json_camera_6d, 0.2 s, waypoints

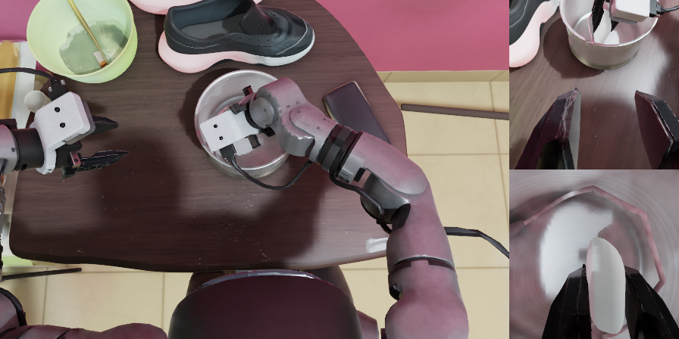R -32 -79 720, -38 7 92, -42 -90 -11, 21. L -194 -42 568, 68 -15 72, 40 90 -19, 39. Camera 743, 0 -19 -98
{"right": {"position": [-0.032, -0.079, 0.720], "rotation": [-0.822, 0.433, -0.371, -0.424, -0.899, -0.111], "gripper": 0.021}, "left": {"position": [-0.194, -0.042, 0.568], "rotation": [0.613, -0.418, -0.670, 0.401, 0.896, -0.193], "gripper": 0.039}}

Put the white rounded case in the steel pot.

{"right": {"position": [-0.032, -0.075, 0.737], "rotation": [-0.821, 0.436, -0.369, -0.432, -0.896, -0.100], "gripper": 0.000}, "left": {"position": [-0.194, -0.042, 0.568], "rotation": [0.613, -0.418, -0.671, 0.401, 0.896, -0.192], "gripper": 0.039}}
